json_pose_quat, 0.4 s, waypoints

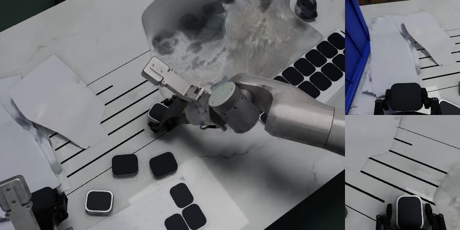R 529 -116 22, 56 32 -76, 50 -87 1, 61. L 442 197 94, 80 -5 -60, -7 -100 0, 58. Camera 155 65 864, 38 -21 -90, -49 -87 0
{"right": {"position": [0.529, -0.116, 0.022], "rotation": [0.087, -0.907, -0.244, -0.333], "gripper": 0.061}, "left": {"position": [0.442, 0.197, 0.094], "rotation": [0.016, 0.894, -0.030, 0.447], "gripper": 0.058}}

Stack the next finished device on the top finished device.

{"right": {"position": [0.490, -0.213, 0.127], "rotation": [0.034, -0.917, -0.288, -0.274], "gripper": 0.062}, "left": {"gripper": 0.016}}
